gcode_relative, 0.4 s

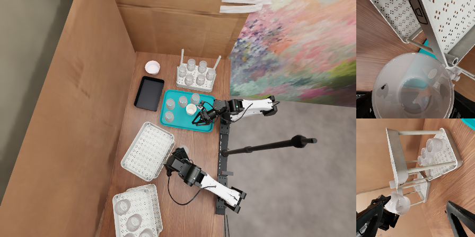R 234 -143 280, 78 51 -36, -34 -14 -93, 82. L 308 55 308, 22 -48 -85, 48 -71 52, 70. Camera 314 125 1310, 3 -27 -96, -99 -11 0

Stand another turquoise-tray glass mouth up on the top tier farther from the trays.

T1 G91 G1 X10.0 Y-44.1 Z-29.9 A-10.8 B10.6 C-4.9 S81.8
T2 G91 G1 X17.5 Y46.2 Z9.9 A11.7 B-7.3 C2.7 S52.3
